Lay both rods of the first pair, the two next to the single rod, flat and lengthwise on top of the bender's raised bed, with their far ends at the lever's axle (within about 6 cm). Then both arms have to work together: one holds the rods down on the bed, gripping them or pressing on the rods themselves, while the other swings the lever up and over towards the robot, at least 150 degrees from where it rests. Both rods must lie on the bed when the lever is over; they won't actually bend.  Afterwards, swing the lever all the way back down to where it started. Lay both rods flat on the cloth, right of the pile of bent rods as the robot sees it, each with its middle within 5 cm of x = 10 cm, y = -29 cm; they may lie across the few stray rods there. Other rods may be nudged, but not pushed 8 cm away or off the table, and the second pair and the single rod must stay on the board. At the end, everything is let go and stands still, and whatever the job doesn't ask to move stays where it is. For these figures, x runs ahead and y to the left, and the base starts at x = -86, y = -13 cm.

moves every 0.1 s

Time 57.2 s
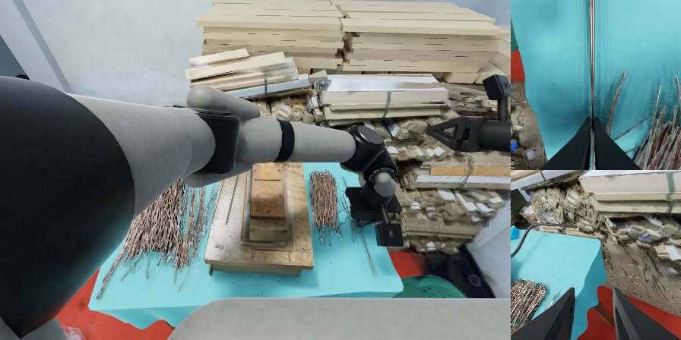C545 R600584367457546578590524536031e608580249 L561630333498600500400498501003e483544308

L502503499
L502501500
hold
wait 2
L501500500500501499515
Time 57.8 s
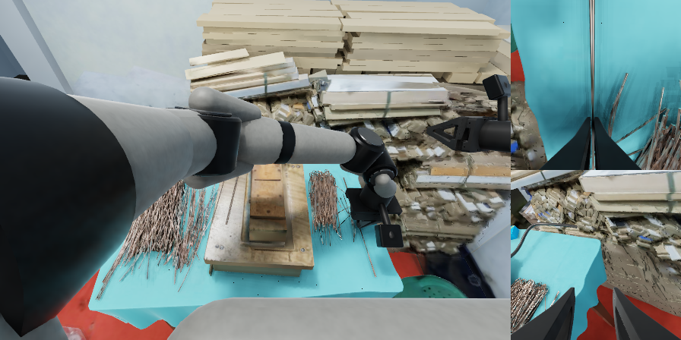C545 R600584367457546578590524536031e608580249 L562630333498600500400498502004e483544308

L501499500500500499515
L500492500500500500512
L500484500
L500466500
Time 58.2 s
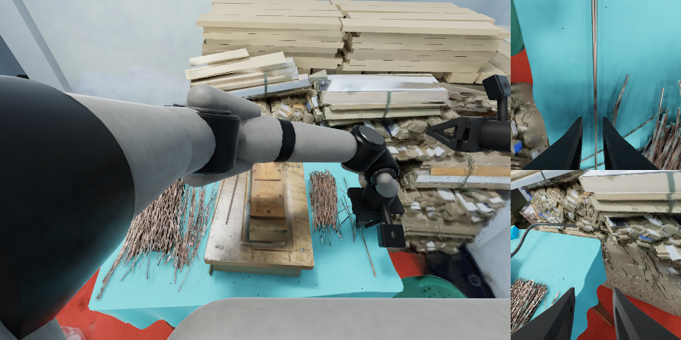C545 R600584367456546577590524536031e608580249 L562627332499600499400499503016e482542309

L499451502
L499443506
L497444505
L497466503
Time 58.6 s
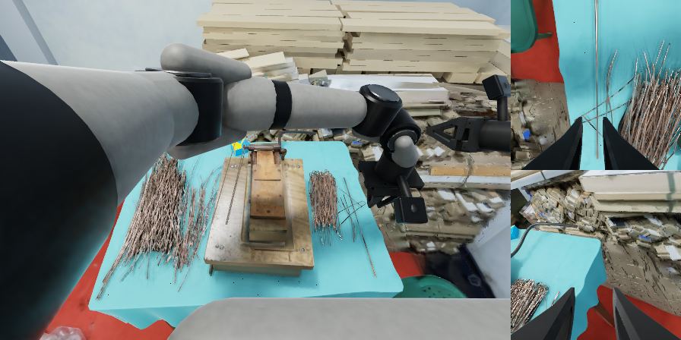C545 R600585367456546577590524536031e608580249 L563607333500600500400500503016e479533309

L497487502
L496499500
L497499499
L498498499
L498498499
L498498499
L498498499
